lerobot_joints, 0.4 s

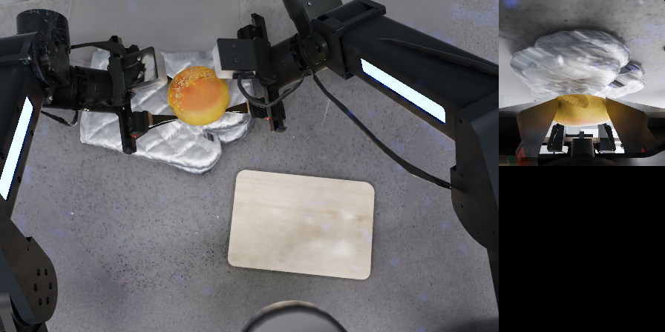R joints 13 142 102 -28 -46 -63, 476 -13 76, 6 76 -65, -100 9 1, 57. L joints -5 153 123 -58 49 88, 485 77 77, -7 -75 -65, 100 -7 -2, 57. Camera 240 16 723, 18 -5 -98, -25 -97 0
{"right_j1.pos": 12.6, "right_j2.pos": 142.5, "right_j3.pos": 101.9, "right_j4.pos": -28.0, "right_j5.pos": -45.8, "right_j6.pos": -63.2, "right_grip.pos": 69, "left_j1.pos": -5.4, "left_j2.pos": 152.7, "left_j3.pos": 122.8, "left_j4.pos": -57.9, "left_j5.pos": 49.1, "left_j6.pos": 88.3, "left_grip.pos": 69}

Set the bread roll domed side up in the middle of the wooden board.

{"right_j1.pos": 12.9, "right_j2.pos": 142.0, "right_j3.pos": 102.0, "right_j4.pos": -27.9, "right_j5.pos": -46.2, "right_j6.pos": -62.8, "right_grip.pos": 67, "left_j1.pos": -5.7, "left_j2.pos": 152.5, "left_j3.pos": 123.3, "left_j4.pos": -58.3, "left_j5.pos": 49.6, "left_j6.pos": 89.0, "left_grip.pos": 67}
